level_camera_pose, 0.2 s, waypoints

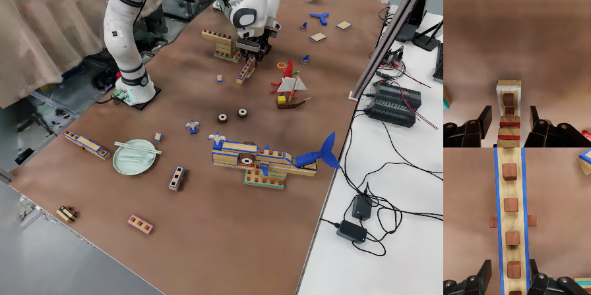R 158 841 1149, 0 100 -4, -89 1 46, 52. L 188 861 1219, -23 86 -46, 90 1 -43, 52. Camera 901, -1 82 57, 100 1 0
R539710537500600496411501546052 L547715555477586454590501457052

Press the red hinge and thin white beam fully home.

R540713539500600500411500545052 L546718552476585453590500456053
